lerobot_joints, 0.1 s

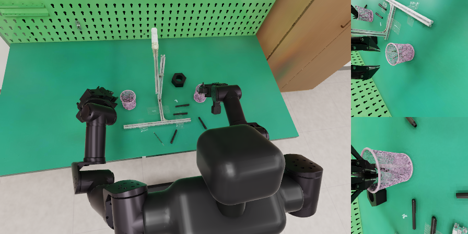R joints -40 -1 -3 -45 -174 -48 -20, 648 -203 98, 58 22 -79, -15 97 16, 9. L joints -22 29 -9 -86 155 -40 66, 574 318 205, 49 -37 -79, 75 65 16, 29. Camera 7 184 1154, 40 -17 -90, -15 -98 11
{"right_j1.pos": -39.5, "right_j2.pos": -0.6, "right_j3.pos": -2.6, "right_j4.pos": -45.3, "right_j5.pos": -173.9, "right_j6.pos": -47.8, "right_j7.pos": -20.0, "right_grip.pos": 8, "left_j1.pos": -21.7, "left_j2.pos": 28.7, "left_j3.pos": -8.8, "left_j4.pos": -86.3, "left_j5.pos": 155.5, "left_j6.pos": -40.5, "left_j7.pos": 65.6, "left_grip.pos": 26}

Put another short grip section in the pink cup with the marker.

{"right_j1.pos": -39.1, "right_j2.pos": -0.6, "right_j3.pos": -2.6, "right_j4.pos": -44.7, "right_j5.pos": -174.0, "right_j6.pos": -47.0, "right_j7.pos": -19.9, "right_grip.pos": 19, "left_j1.pos": -21.7, "left_j2.pos": 28.7, "left_j3.pos": -8.8, "left_j4.pos": -86.3, "left_j5.pos": 155.5, "left_j6.pos": -40.5, "left_j7.pos": 65.6, "left_grip.pos": 26}
